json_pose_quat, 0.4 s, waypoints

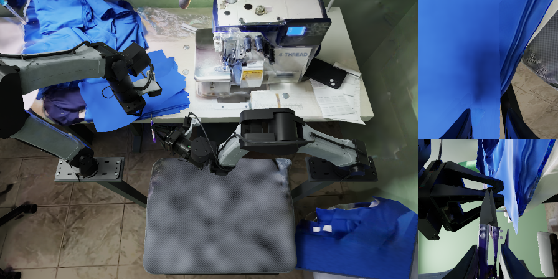R 118 187 49, 55 83 9, -3 12 -99, 19. L 189 260 48, 0 0 -100, -81 -58 -1, 28. Camera -218 8 748, 39 1 -92, 0 -100 -1
{"right": {"position": [0.118, 0.187, 0.049], "rotation": [0.715, -0.637, 0.226, -0.179], "gripper": 0.019}, "left": {"position": [0.189, 0.260, 0.048], "rotation": [0.003, -0.889, 0.458, 0.000], "gripper": 0.028}}

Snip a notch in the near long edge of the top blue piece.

{"right": {"gripper": 0.000}, "left": {"position": [0.185, 0.260, 0.027], "rotation": [0.004, -0.892, 0.452, 0.006], "gripper": 0.027}}
